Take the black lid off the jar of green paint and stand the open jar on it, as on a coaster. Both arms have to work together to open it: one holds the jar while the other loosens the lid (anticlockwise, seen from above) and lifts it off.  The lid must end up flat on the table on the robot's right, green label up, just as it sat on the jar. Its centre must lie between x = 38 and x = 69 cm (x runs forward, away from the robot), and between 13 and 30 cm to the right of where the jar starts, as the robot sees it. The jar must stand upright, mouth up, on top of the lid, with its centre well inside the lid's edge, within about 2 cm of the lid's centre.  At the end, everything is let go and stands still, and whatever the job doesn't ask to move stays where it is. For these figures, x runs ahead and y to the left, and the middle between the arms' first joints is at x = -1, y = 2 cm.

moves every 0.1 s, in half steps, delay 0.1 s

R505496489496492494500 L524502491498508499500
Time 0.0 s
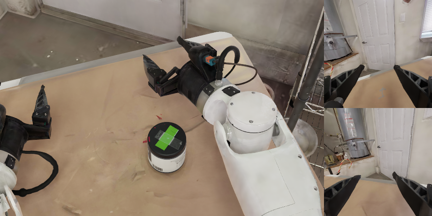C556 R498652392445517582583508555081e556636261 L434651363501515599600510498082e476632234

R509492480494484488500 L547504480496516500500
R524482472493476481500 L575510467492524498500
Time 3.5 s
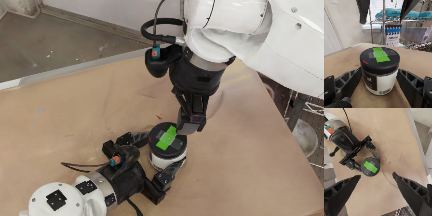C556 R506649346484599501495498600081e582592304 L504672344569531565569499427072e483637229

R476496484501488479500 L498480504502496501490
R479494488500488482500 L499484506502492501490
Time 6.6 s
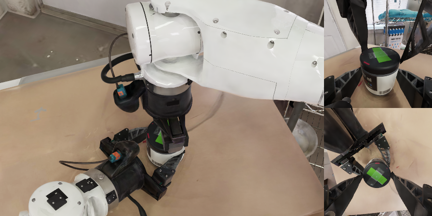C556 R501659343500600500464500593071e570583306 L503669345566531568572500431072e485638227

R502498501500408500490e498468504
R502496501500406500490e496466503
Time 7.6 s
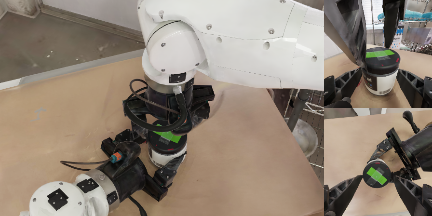C556 R502657343500600499402500478070e570574307 L504669344567531568571500430072e485638227

R496462503
R499478502
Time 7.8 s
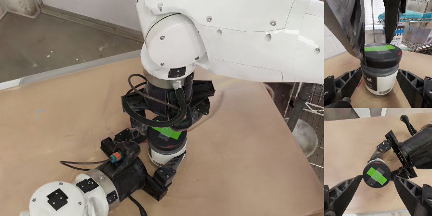C556 R502654342500600499403500477070e570572307 L503669344566531568572500430072e485638227

R500490504
R503498504
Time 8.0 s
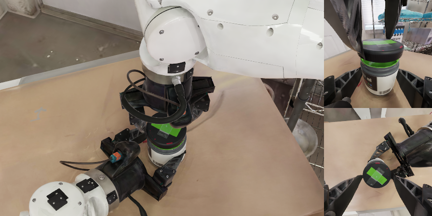C556 R502653343500600499403500477070e570571307 L503669344566531568572500430072e485638227

R503498504
R503498504
R501498503
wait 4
R528496502500506500490
R552494503500512500490
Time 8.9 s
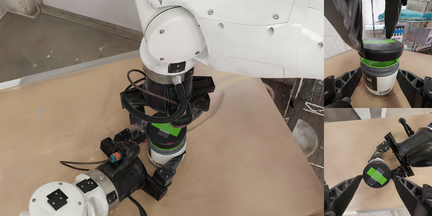C556 R503653342500600500402500478070e572571307 L503669344566531568572500430072e485638227

R588492506500522500490
R610490506501526498490
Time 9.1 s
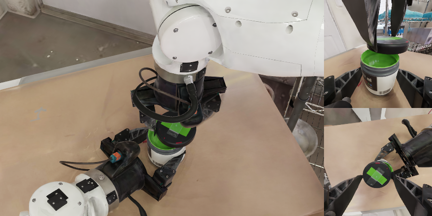C556 R510652342500600500401500485070e579570307 L503669344566531568572500430072e485638227

R623500507501528498490e605474488
R620510508502530501490e600480481
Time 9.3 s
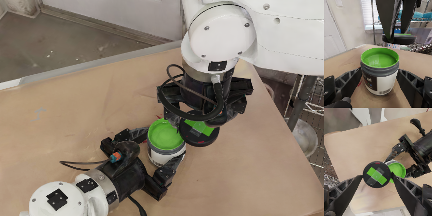C556 R525653343501600500400501497070e591568305 L503669344566531568572500430072e485638227

R610526510501530503490
R605544508499528502490
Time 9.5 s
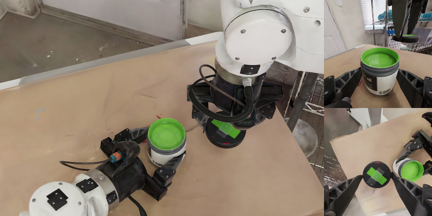C556 R532654344500600501400500504070e597568304 L503669344566531568572500430072e485638227

R580578500498528499490
R552598498498528499490
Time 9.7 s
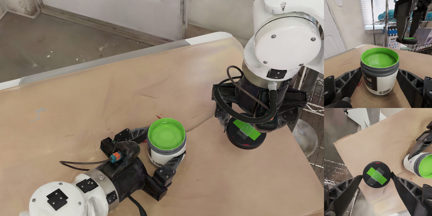C556 R542663345500600501401499517070e603571302 L503669344566531568572500430072e485638227

R526590492498520499490
R514572493498516499490
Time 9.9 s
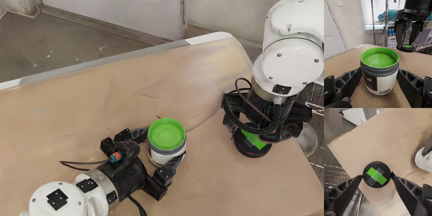C556 R544671345500600501403500524070e603573302 L503669344566531568572500430072e485638227

R503550495498508499490
R503536495
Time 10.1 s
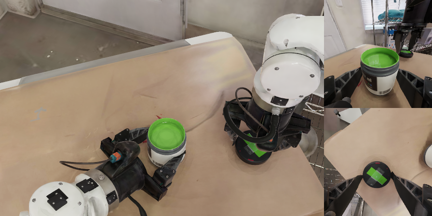C556 R544675344500600500403500526070e602575303 L503669344566531568572500430072e485638227

R499522497
R501516498
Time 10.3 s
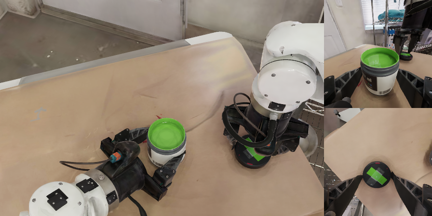C556 R544677344500600500403500526070e602576303 L503669344566531568572500430072e485638227

R501510498500500500514
R501506498500500500512
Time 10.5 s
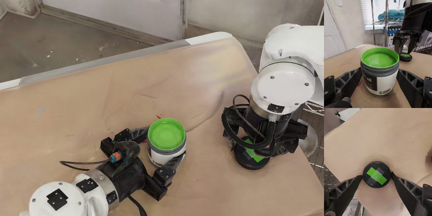C556 R544678344500600500403500526072e602576303 L503669344566531568572500430072e485638227

R501504498500500500509
R501504498
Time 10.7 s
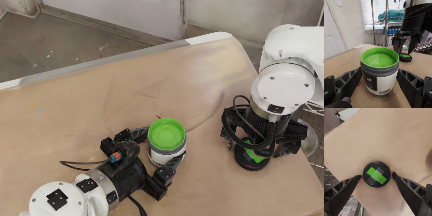C556 R544678344500600500403500526080e602576303 L503669344566531568572500430072e485638227

R501504498
R501504498
R501504498
R502474501
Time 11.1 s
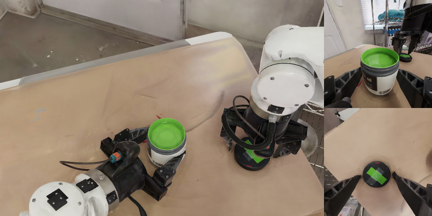C556 R544678344500600500403500526080e602576303 L503669344566531568572500430072e485638227

R502444501
R523420535 L517494501500504500490
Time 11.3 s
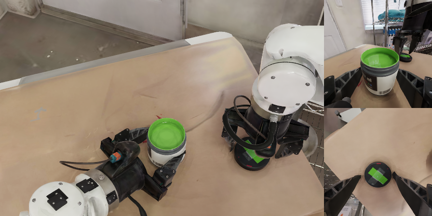C556 R545674343501600499403501526080e603575302 L503669344566531568572500430072e485638227

R547412564 L533490500500510500490
R563424585 L559484501501518498490e493488519
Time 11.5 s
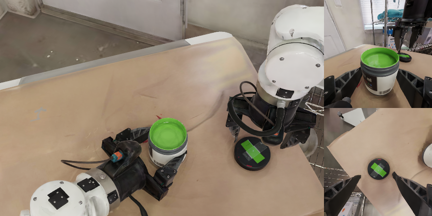C556 R549666349501600499403501524080e605572302 L506668344568532566569500428072e484637228

R563440585 L572482503501522498490e492482527
R552458567 L569484504500524500490
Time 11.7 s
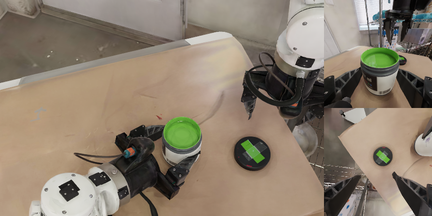C556 R556660357500600499403501524080e605570301 L514667344574531560563499422072e484636230

R537468548 L572484507502524501490
R515482525 L574484508503522499490
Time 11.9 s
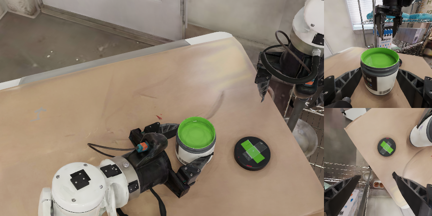C556 R560657362500600500403500525080e605570301 L521667344578532553556499417072e484633234

R502492510 L568488506503520499490
R496496500 L551490504503516499490
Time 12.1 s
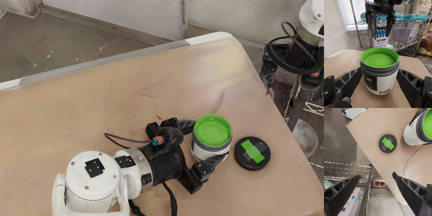C556 R560656363500600500403500526080e605569301 L527666344582532547550499414072e485631237

R497496501 L538490505503512499490
R497496501 L518492504503506499490
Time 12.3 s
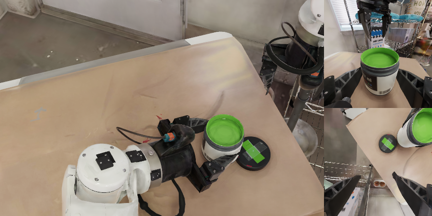C556 R560656363500600500403500526080e605569301 L531666344584532544547500411072e485629240

R497496501 L510492502
R497496501 L504496502
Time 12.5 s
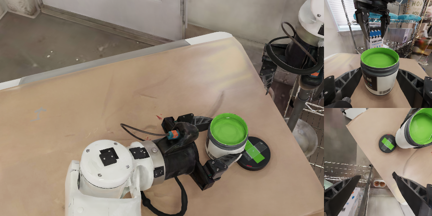C556 R560656363500600500403500526080e605569301 L531666345584532543546500411072e485628241

R497496501 L504496500
L504496500
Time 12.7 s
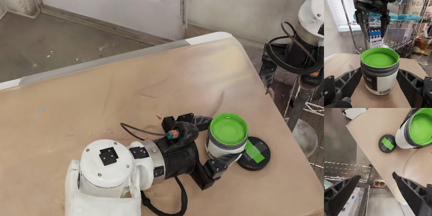C556 R560656363500600500403500526080e605569301 L531666345584532543546500411072e485628241

L504496500
L504498500
L504498500
L504498500
L504498500
L504498500
hold
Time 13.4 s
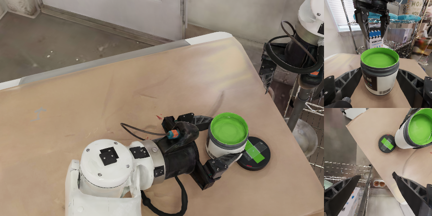C556 R560656363500600500403500526080e605569301 L532665345585531543546500411072e485628241

hold
hold
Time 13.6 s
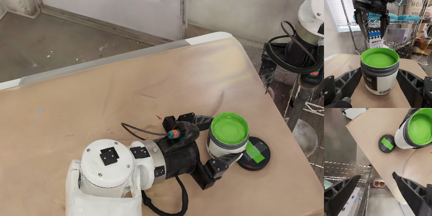C556 R560656363500600500403500526080e605569301 L532665345585531543545500411072e485627241

hold
L529500500498502499490
L559502501498504499490
L573504499
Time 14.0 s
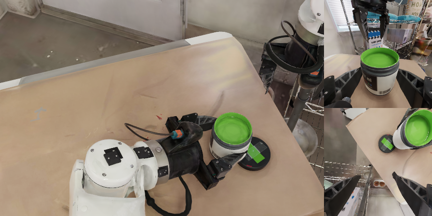C556 R560656363500600500403500526080e605569301 L537666345585531542545499411072e487627242

L571504500502506501490
L542512500
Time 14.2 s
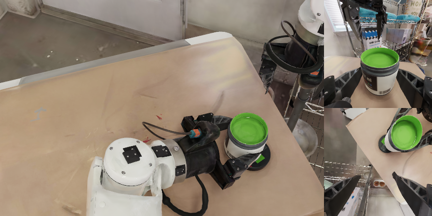C556 R560656363500600500403500526080e605569301 L544667345586531541543500410072e490626243

L514516502
L498512504
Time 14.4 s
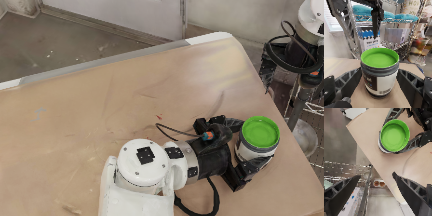C556 R560656363500600500403500526080e605569301 L546669345586531540542500409072e490624244

L499508502
L499504502500500500514
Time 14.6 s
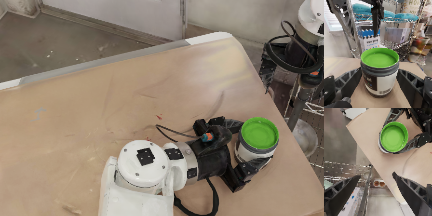C556 R560656363500600500403500526080e605569301 L546669345586531540542500409072e490623245

L499502502500500500511e490500502
L497502501499500502508
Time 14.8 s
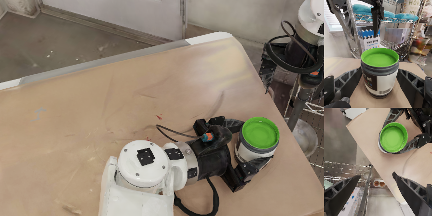C556 R560656363500600500403500526080e605569301 L548668345587530540542500409080e490623245

L488508501
L491510500
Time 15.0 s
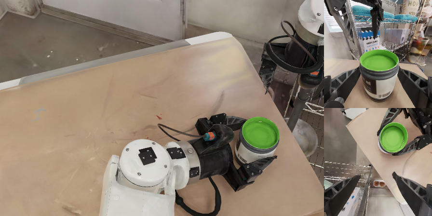C556 R560656363500600500403500526080e605569301 L547668345587530540542501409081e489623246

L494508499
L479504492
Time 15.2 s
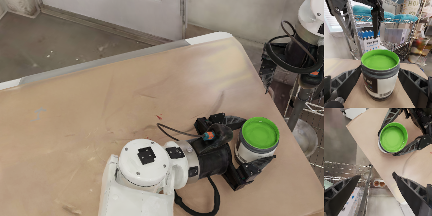C556 R560656363500600500403500526080e605569301 L547668345587530540542501409081e489623245

L465498486
L445488481
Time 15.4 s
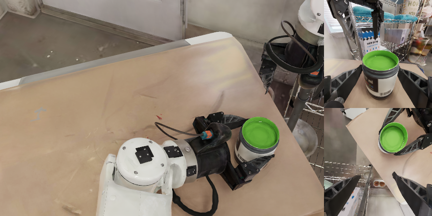C556 R560656363500600500403500526080e605569301 L544666344587530540542501409081e488625243

L435480478
L437464488
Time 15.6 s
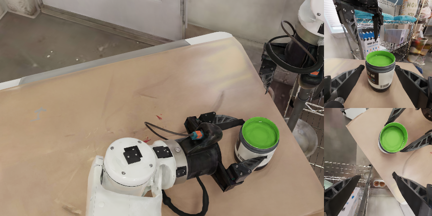C556 R560656363500600500403500526080e605569301 L539663343587530540541501409081e486628241

L444456496
L456456504
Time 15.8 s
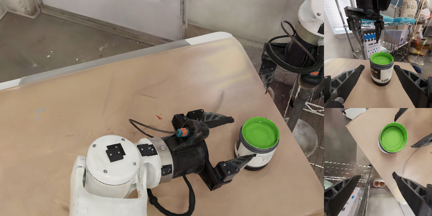C556 R560656363500600500403500526080e605569301 L534658342587530540542500409081e484629239

L466464506e469498501
L480482504e476498500
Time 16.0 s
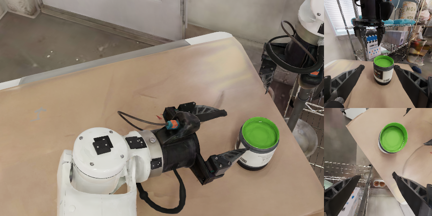C556 R560656363500600500403500526080e605569301 L532653342587530539541500409081e482629239

L480502504
L491508500
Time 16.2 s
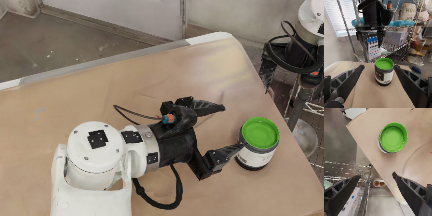C556 R560656363500600500403500526080e605569301 L530652343587530540542501409081e480629239

L494508499
L494508499
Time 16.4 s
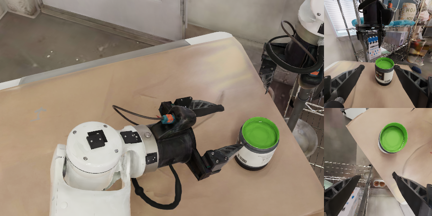C556 R560656363500600500403500526080e605569301 L530653343586531540542501409081e480629239

L494508499
L494508499
L494508499
L496506500
hold
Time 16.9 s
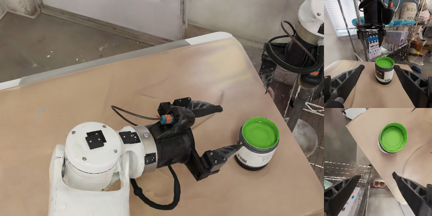C556 R560656363500600500403500526080e605569301 L530653343586531540542501409081e480629239

hold
hold
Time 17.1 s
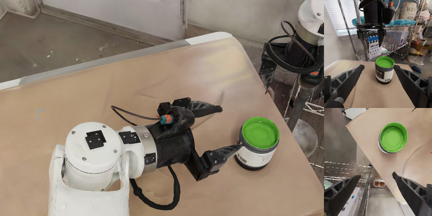C556 R560656363500600500403500526080e605569301 L530653343586531540542501409081e480629239

hold
hold
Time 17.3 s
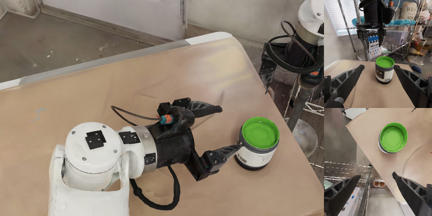C556 R560656363500600500403500526080e605569301 L529653343586531540542500409081e480629239

hold
hold
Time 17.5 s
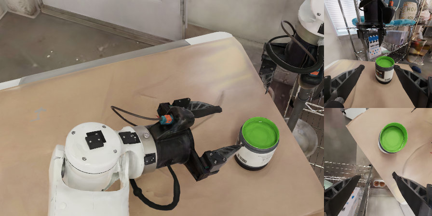C556 R560656363500600500403500526080e605569301 L529653343586531540542500409081e480629239

hold
hold
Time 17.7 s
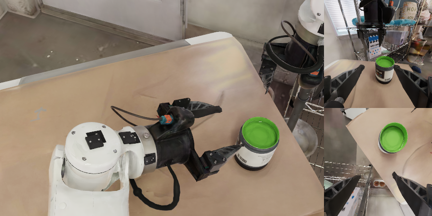C556 R560656363500600500403500526080e605569301 L529653343586531540542500409081e480629239

hold
hold
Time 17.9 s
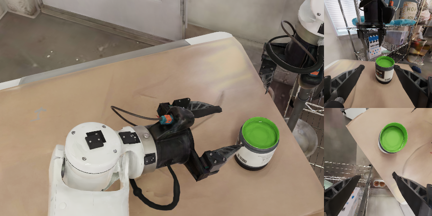C556 R560656363500600500403500526080e605569301 L529653343586531540542500409081e480629239

hold
hold
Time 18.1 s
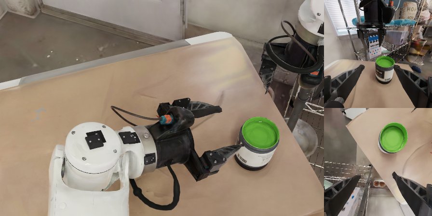C556 R560656363500600500403500526080e605569301 L529653343586531540542500409081e480629239

done
